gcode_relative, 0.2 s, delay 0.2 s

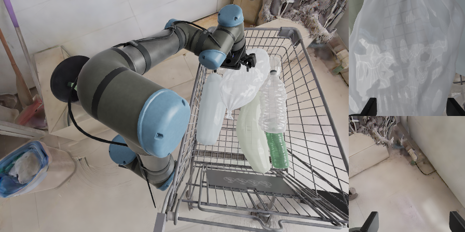R 373 -529 845, 48 0 -88, 3 -100 1, 88. L 454 127 514, -4 -24 -97, 12 96 -24, 88. Camera -16 198 1360, 23 17 -96, 24 -96 -11

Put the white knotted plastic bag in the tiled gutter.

T2 G91 G1 X-2.8 Y-5.2 Z1.0 A-1.0 B0.2 C-1.0 S87.6
